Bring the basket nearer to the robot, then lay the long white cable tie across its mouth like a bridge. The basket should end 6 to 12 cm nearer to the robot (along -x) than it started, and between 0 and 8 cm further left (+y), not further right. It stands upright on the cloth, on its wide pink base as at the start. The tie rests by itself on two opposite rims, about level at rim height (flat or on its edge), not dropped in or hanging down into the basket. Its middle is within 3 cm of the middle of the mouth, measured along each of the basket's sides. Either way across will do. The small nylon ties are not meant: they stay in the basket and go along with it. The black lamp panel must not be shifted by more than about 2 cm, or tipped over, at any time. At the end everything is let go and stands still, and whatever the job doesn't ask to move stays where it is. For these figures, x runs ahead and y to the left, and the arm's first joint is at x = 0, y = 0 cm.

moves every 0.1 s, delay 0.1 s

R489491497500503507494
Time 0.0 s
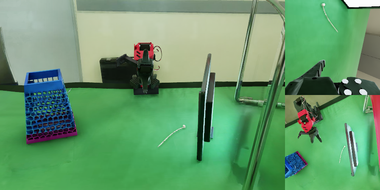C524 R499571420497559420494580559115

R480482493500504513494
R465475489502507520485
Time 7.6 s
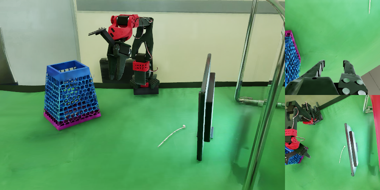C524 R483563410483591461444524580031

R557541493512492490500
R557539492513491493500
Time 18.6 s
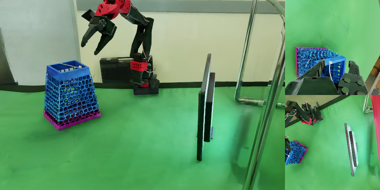C524 R463540420460580455556560557040

R502498500
hold
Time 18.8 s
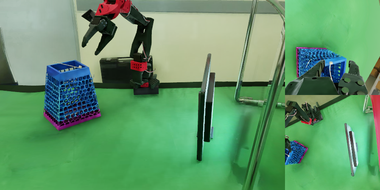C524 R463540420460580455556560557040

hold
hold
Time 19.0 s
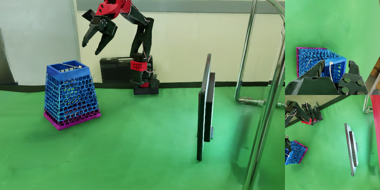C524 R463540420460580455556560557040

hold
hold
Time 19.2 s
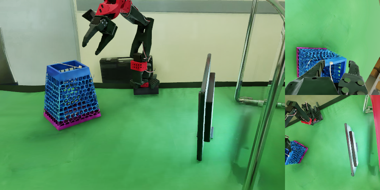C524 R463540420460580455556560557040

hold
hold
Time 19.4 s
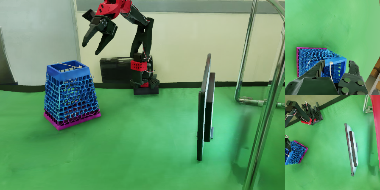C524 R463540420460580455556560557040

hold
hold
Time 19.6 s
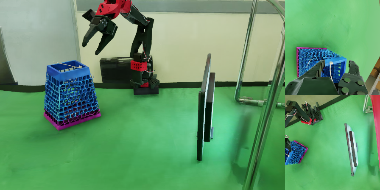C524 R463540420460580455556560557040

hold
hold
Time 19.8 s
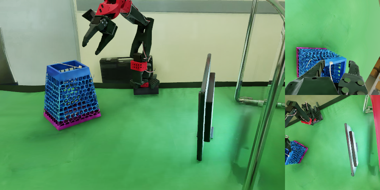C524 R463540420460580455556560557040

hold
hold
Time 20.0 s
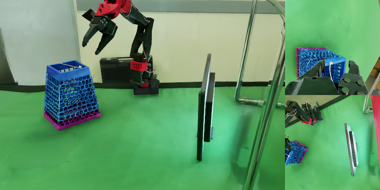C524 R463540420460580455556560557040

done
